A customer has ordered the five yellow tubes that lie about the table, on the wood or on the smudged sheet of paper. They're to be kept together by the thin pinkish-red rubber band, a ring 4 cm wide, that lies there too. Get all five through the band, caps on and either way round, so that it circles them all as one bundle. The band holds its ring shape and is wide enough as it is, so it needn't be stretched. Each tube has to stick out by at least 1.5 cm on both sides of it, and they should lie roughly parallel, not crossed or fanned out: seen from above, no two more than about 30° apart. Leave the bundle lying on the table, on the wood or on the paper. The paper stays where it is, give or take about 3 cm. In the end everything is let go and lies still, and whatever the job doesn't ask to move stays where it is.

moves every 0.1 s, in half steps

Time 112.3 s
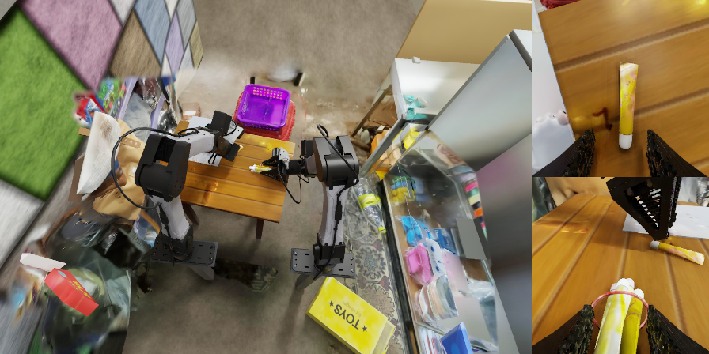C562 R501732382403523510510500600041 L472733399521590538588500452040

L505540493493504501500
L505534493493504501500
L505530493493504501500
L505528493493504501500
L505528493493504501500
L505528493493504501500
L505528493493504501500
L505528493493504501500
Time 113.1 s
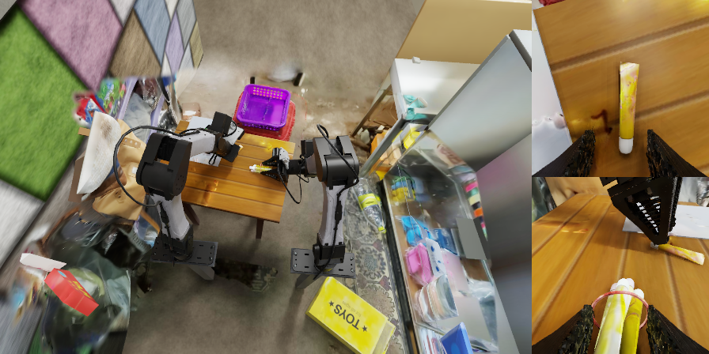C562 R501732382403523510510500600041 L472734399521590538588500452040

L505528493493504501500
L503522493493504501500
L504510495
L505500498
L505498498
L504498500
hold
L504498500
L504500500
L504500500
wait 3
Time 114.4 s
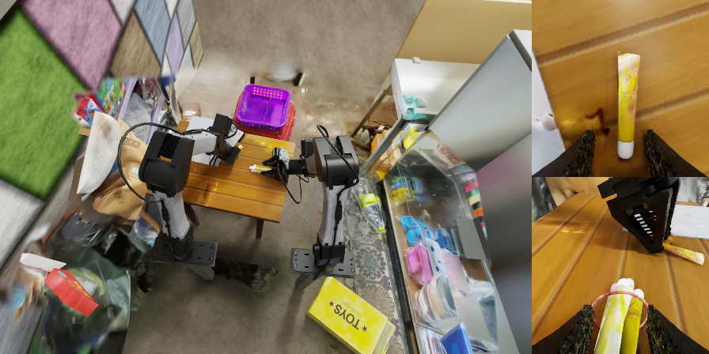C562 R501732382403523510510500600041 L472738399520591535587500451040

L503498499501502498467
L503498499501502498467
L503498499501502498483
L504498500
L504498500
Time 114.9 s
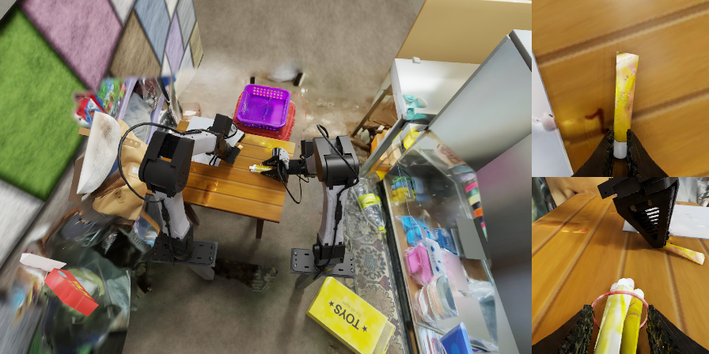C562 R501732382403523510510500600041 L472738399520591535587500451011

L504498500
L499460493499510497490
L494422489499518497490
L493418484499532497490
L493420486504540495490
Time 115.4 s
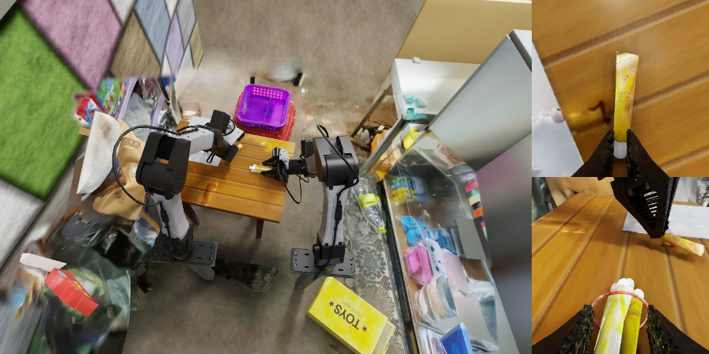C562 R501732382403523510510500600041 L471732398523592532582500443011

L495444485504548495490
L496468477501554496490
L500474478501556496490
L503474482502558494490
L504476484502558494490
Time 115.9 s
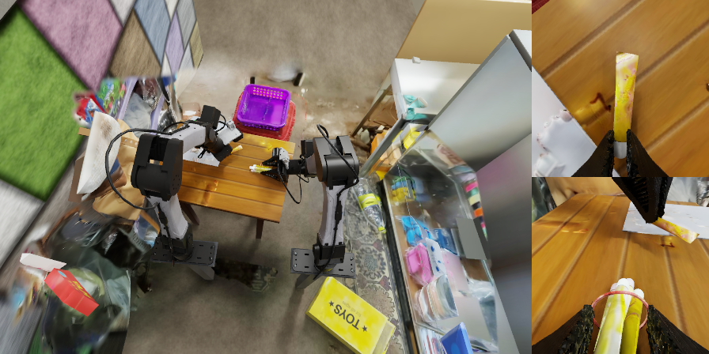C562 R501732382403523510510500600041 L469729396532591526562500421011

L503480482500558494490
L503490477498558495490
L502496473494558493490
L501496470494558493490
L501494470494558493490
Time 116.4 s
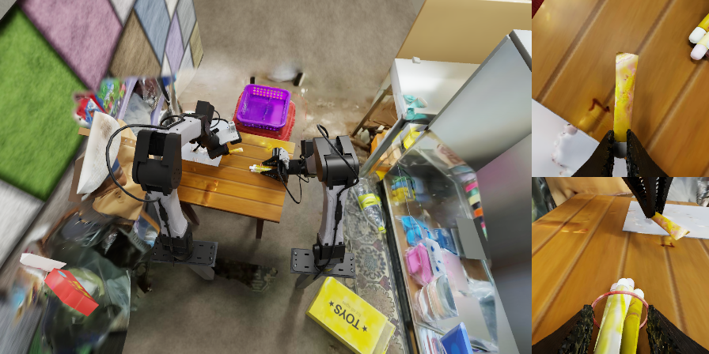C562 R501732382403523510510500600041 L468728396540590516533502406011

L500492468494558493490
L501492466492558493490
L500494463490558492490
L500494461490558492490
L507500462488548493490
